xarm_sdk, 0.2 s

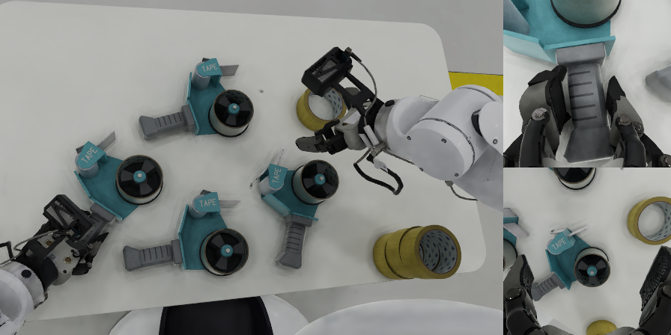R 401 -87 207, 35 30 -89, 64 -77 0, 109. L 261 279 24, 58 -54 -61, -69 -73 0, 36. Camera 161 205 848, 24 -25 -94, -6 -97 24
right.set_servo_cartesian([400.5, -86.9, 206.6, 180.0, -27.6, 40.1])
right.set_gripper_position(767)
left.set_servo_cartesian([260.6, 279.3, 23.8, -179.8, -52.4, -43.5])
left.set_gripper_position(253)

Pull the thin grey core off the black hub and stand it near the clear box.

right.set_servo_cartesian([400.4, -87.0, 206.5, 180.0, -27.7, 40.0])
right.set_gripper_position(764)
left.set_servo_cartesian([260.6, 279.2, 23.8, -180.0, -52.4, -43.4])
left.set_gripper_position(0)
